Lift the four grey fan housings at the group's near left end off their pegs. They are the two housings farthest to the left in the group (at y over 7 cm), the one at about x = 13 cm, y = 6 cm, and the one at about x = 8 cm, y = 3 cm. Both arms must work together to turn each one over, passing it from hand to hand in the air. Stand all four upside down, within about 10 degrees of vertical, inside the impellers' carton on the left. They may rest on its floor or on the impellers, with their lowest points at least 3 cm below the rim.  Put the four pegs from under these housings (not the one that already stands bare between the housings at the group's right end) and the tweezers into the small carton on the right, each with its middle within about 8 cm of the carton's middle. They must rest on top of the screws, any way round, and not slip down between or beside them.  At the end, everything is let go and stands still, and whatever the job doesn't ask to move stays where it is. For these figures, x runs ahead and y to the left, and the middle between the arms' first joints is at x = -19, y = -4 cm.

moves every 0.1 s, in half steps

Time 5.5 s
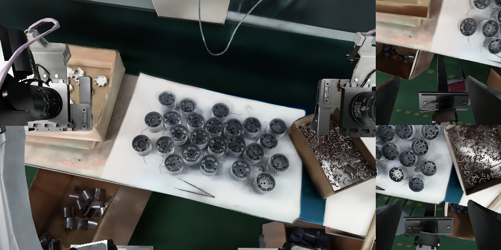C566 R576628302501588548600501495087 L438630304500588547600500500087

R478510496498494500491 L483514509496496500500
R457520494496486500491 L466528521494492499500
R428534498496480500495 L439534543498488498500
R414538503500478498500 L419532561504486500500
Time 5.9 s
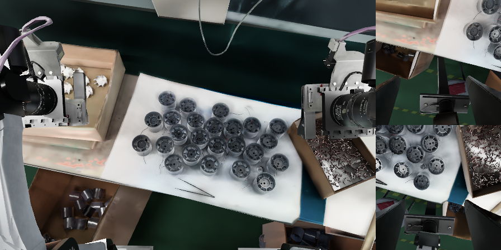C566 R568633303496589545600502506079 L432634309497589546600500506087

R392554509498476498500 L402536574508486501500
R381568514494476497500 L393540585510488501500
R373572513494476497500 L385544590510488501500
R373572513494478497500 L383542594510488501500
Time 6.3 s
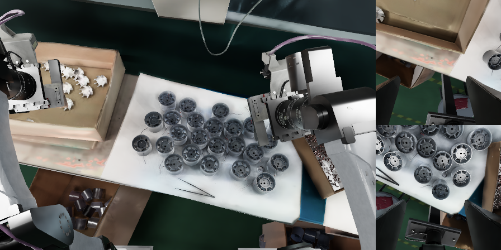C566 R546643305487590542596501527079 L413643323491588547598501517087

R373568517496478496500 L387530594514488501500
R371564521498478496500 L393522589516488503500
R369562521500476498500 L419510569516490503500
R367566519498476498500 L444498553514494503500
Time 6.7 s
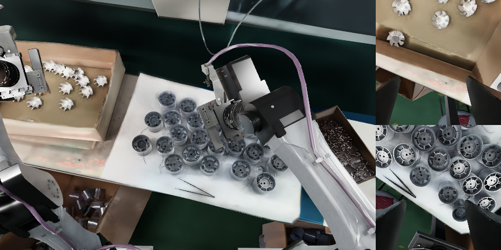C566 R522654309480590539590500544079 L397651335486586549597501525087

R367570517496476496500 L471486533512498501500
R365572517496474496500 L482480522512498501500
R360560526502472500500 L489480513510500499500
R354548530504472504500 L491482511508500499500
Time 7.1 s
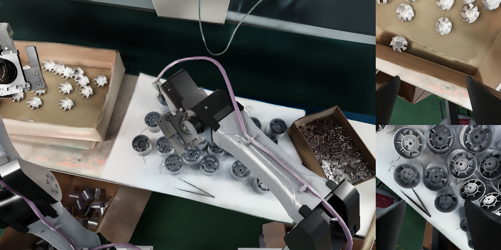C566 R499669310477592531581500559079 L395651337485585551597501526087

R352544530504470504500 L491482511508500499500
R348548529504470506500 L491486511508500499500
R356546526504472506500 L495492506
R361544520502476506500 L496496504
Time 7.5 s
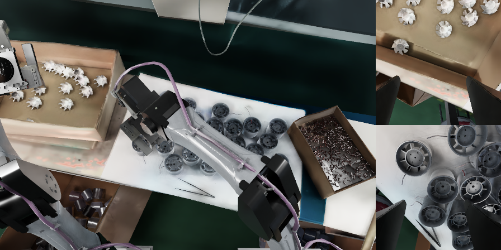C566 R475679315473592528571499571079 L394649338485584553597500526087

R395526515502482504500 L498496504
R426514508500488502500 L498496504
R460498505500494504500 L498498504
R474490506502498506500
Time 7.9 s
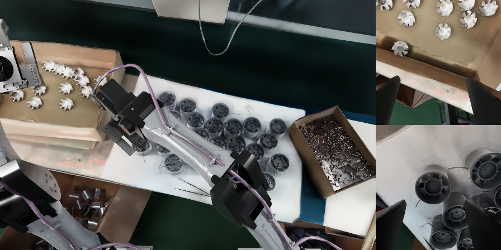C566 R465683316472592526566499575079 L394649339486583554597500526087

R484490501
R484492501
R486492501
R486492501
R488494501
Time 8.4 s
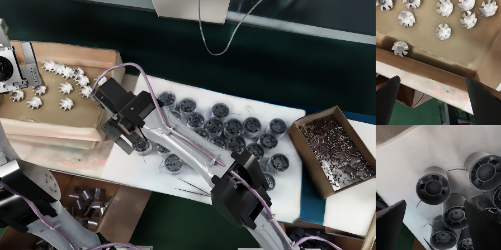C566 R464682316470592527566499575079 L394649339486583554597500526087

R490498499
R496502498
R500504498
hold
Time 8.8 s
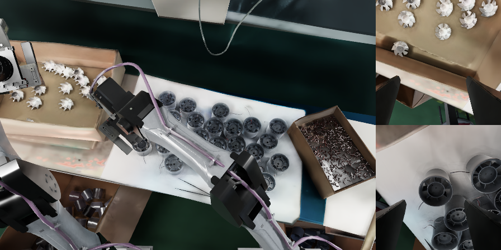C566 R463682316469591527566500575079 L394649339486583554597500526087

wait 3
R508526495498500498500
R513550491496500496500
R517566489496500494500
R517560489496500494500
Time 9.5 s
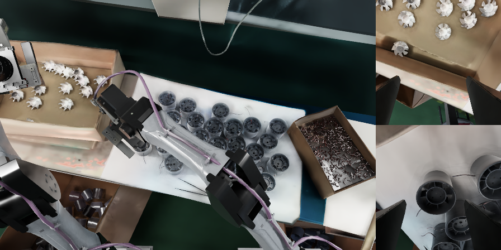C566 R464689316471592525566500575079 L394649339486583554597500526087

R510544495
R508536495
R508532495
R508532495500500498500
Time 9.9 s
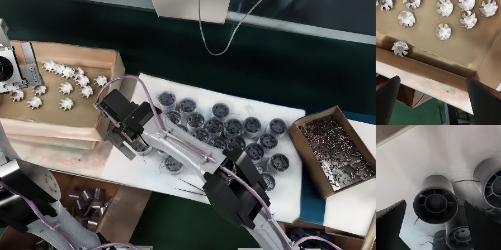C566 R463694316470592526566500575079 L394649339486583554597500526087

R506524498500500500500
R506518498
R506512498
R506510498
R506510498
R506510498
R506510498
R506510498
R506510498
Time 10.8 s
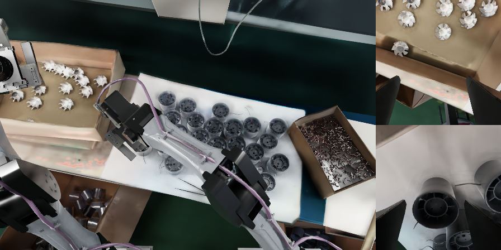C566 R463695316470592526566500575079 L394649339486583554597500526087

R506510498
R504506500
R502504500
hold
hold
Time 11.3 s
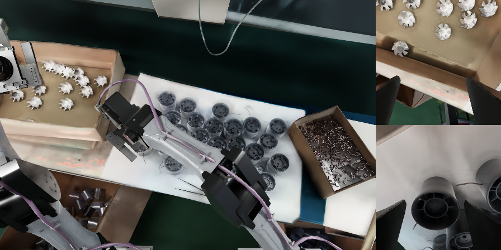C566 R464696316470592526566500575079 L394649339486583554597500526087

hold
hold
R500500502502500502460
R500500502502500502460
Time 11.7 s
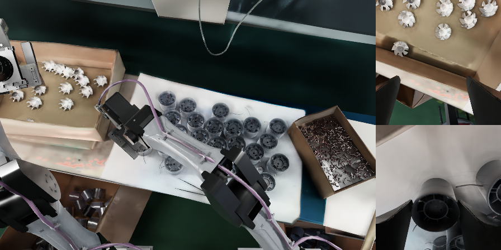C566 R463697316470592526566500575057 L394649339486583554597500526087

R502498500500500500476
R504496498500500500482
R502496498500500500482
R502496498500500500482
R494470504502500504490
R487444511507500507490
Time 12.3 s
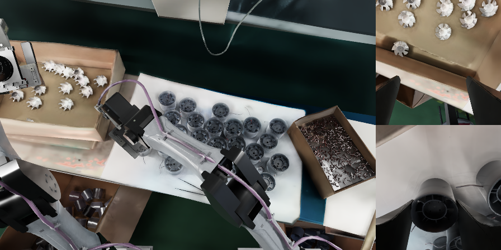C566 R464697315470592526566500576055 L394649339486583554597500526087

R493400515507502507490 L514502499501498494491
R494358523509504511490 L526502498503498488491
R504346528506506522490 L551508508510494471494
R524356524498508526490 L574502518519492458500
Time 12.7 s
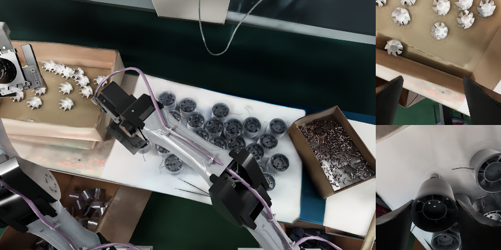C566 R466684315471593523566502575055 L396653340489584554595493529079

R533372529488510547490 L601494530529488439500
R519376541484510574490 L621478534536486425500
R515382533477508588490 L637460527537486415500
R515392515469504589490 L648452520532490407500
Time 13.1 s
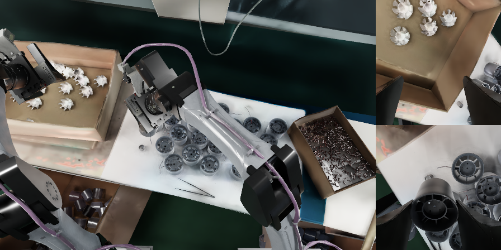C566 R473670324444580521567529568055 L408657345509574566584458535079

R508402501463500589490 L655448505526496402500
R505402494461498592490 L654444493520500400500
R505400492459498592490 L652440475511506397500
R507394489457496590490 L649434462506510397500
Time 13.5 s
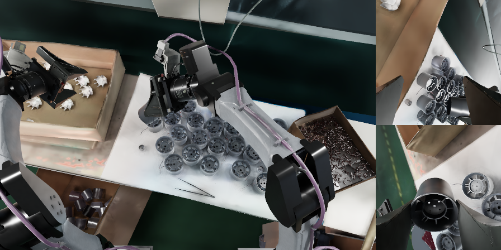C566 R476662331414548516547564561055 L427656347536556574554422533079

R509406487456494578490 L644430442498518398500
R511420483453492566490 L639428428492524398500
R513428485454492556490 L631428411486530401500
R515432489456494550490 L628432397480538403500
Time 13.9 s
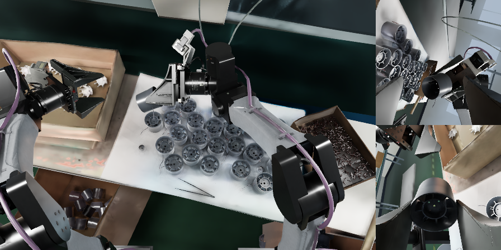C566 R477651333401512511517581556055 L444652338562535570514407534079

R518442495455494544490 L620430402479540413500
R518454501453496538490 L611430413480540423500
R514462503454496530490 L588436445484528447500
R510462503460496523490 L570448470481518463500
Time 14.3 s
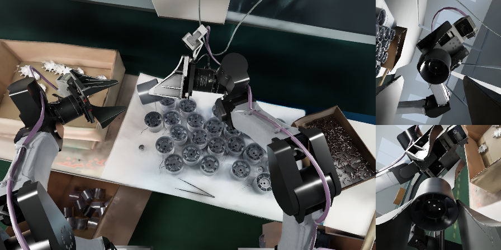C566 R479641332401490508496587549055 L459646331579514560490407536079

R506472503469498515490 L543462484484510477500
R507486507476498506490 L527474484487508485500
R505496510484500503490 L517480483493506491500
R505498512492502503490 L517482483500506496500
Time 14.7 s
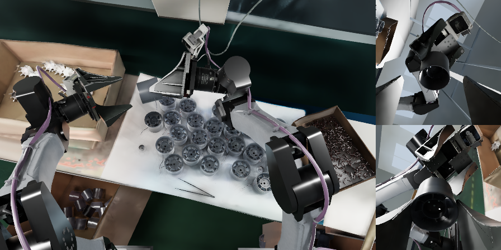C566 R479638331401487507491591540055 L461644331580512558484411542079

R505500512494502502490 L516482481500506498500
R503500512 L516482481502508498500
R503500512 L513484485504506500500
R501496508 L509490489
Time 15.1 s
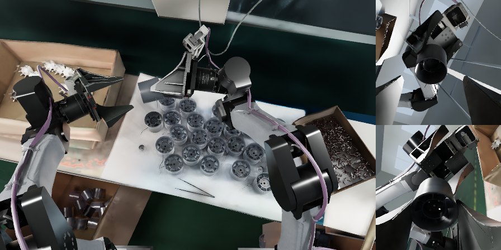C566 R480640332401488508491593537055 L463642329582512557484411542079

R500492506 L503496494
R500490506 L502498496
R500490504
R498490504
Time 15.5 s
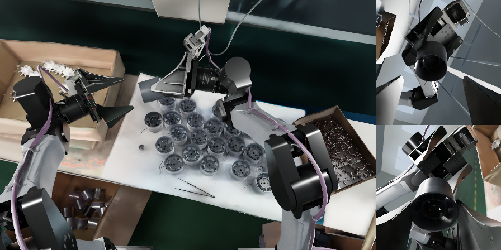C566 R480639332401487508491593537055 L463642329582511556484411542079

R498490504
R498492504
R498496502
hold
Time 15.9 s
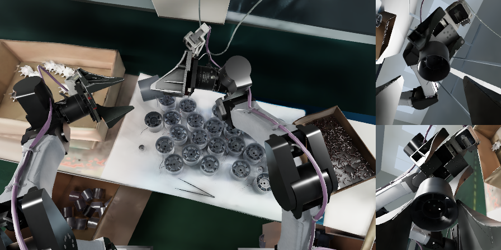C566 R480638333401487508491592538055 L463642329582511556484411542079

hold
hold
hold
L524500496500502500500
L549498492
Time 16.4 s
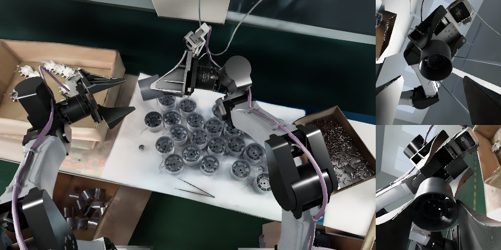C566 R480638333401487508491592538055 L466642328583511555485410541079

L554496500
L541496513494496499500
L526498524492492499500
L522500526494492499500
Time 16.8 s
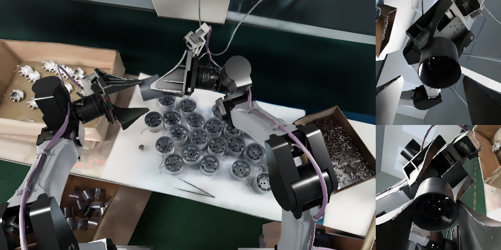C566 R480638333401487508491592538055 L474641327585511552486410541079

L518498525496492498500
L514500523496492498500
L506502522494490499500
L502504522496490498500
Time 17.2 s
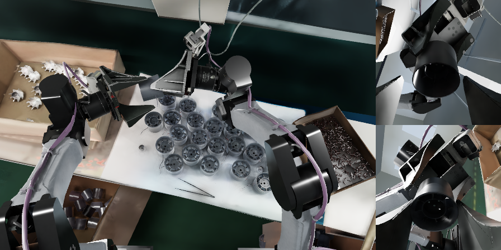C566 R480638333401487508491592538055 L477640328584511553486410541079

L498504518496492498500
L497506516496492498500
L495506514494494499500
L497506512496494500500
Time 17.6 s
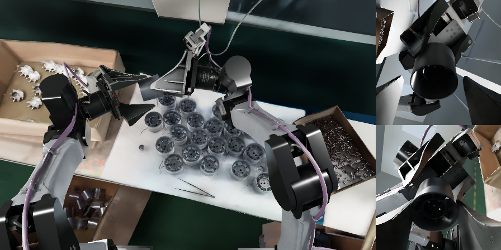C566 R480638333401487508491592538055 L477640329583511554485410540079

L497506512496494500500
L497506512
L497504508
L499504506
